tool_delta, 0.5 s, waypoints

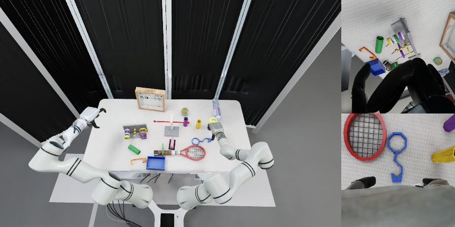R 275 1156 613, -37 93 -2, -12 -3 99, 84, tips -21 78 128, -32 149 136, -29 87 77, -41 86 60, -60 81 54. L -435 970 617, 51 86 7, 29 -24 93, 94, tips 24 72 132, 41 153 140, 36 84 80, 49 85 63, 64 81 53. Camera 1255, 0 83 56, 100 1 0

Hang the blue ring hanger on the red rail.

R479496529500511504482t501505497i499492501 L500500500500500500498t500500500i500500500
